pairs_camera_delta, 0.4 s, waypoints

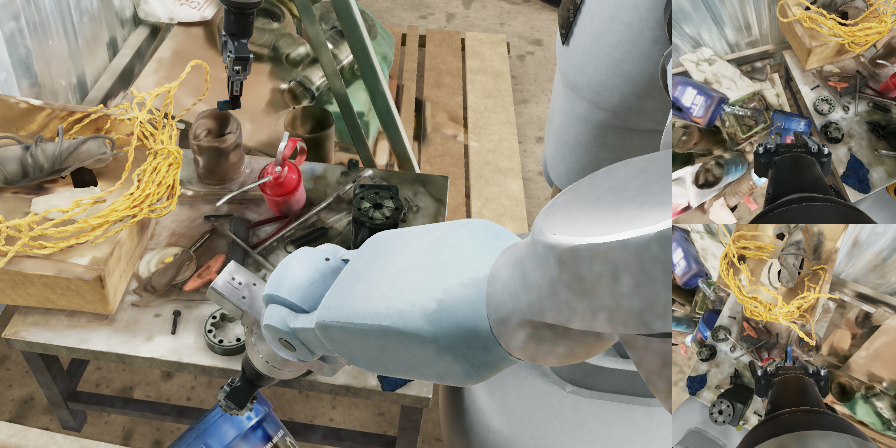R -174 -207 1169, -16 76 63, -27 -65 71, 16. L -126 215 848, -37 50 78, 48 -62 62, 29. Camera 891, 0 -71 -70

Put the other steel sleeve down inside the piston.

R: position x=-54 y=+9 z=+86 rotation rx=+2.9 ry=+13.4 rz=+13.8 grip=-16 | L: position x=+0 y=+0 z=+0 grip=-1
